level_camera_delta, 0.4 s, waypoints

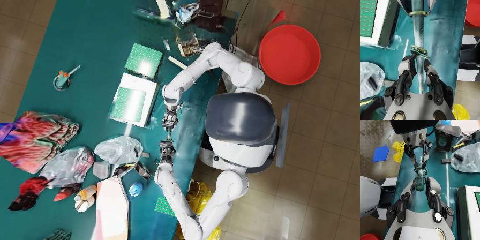R -67 1288 32, -8 50 -86, -97 15 18, 30. L -73 1343 -53, 6 67 74, 100 0 -8, 17. Camera 1505, 0 100 7, 100 0 0

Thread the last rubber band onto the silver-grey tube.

R500502496500500500520 L500500500500500500483
